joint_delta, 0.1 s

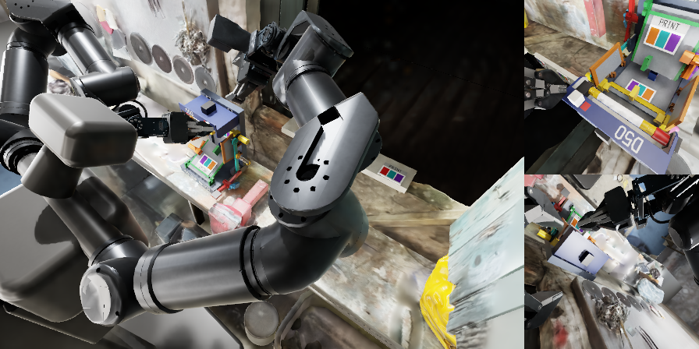R joints 43 -137 -62 -102 -66 -2 53, 433 -10 437, 2 75 -67, 76 42 50, 84. L joints 55 137 71 -148 -62 -39 -70, 375 56 285, 85 -26 -46, 53 48 70, 0. Camera 12 -461 824, 48 41 -77, 65 -76 0

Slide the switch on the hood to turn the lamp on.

R500500500500500500500501 L501494500502490496516500
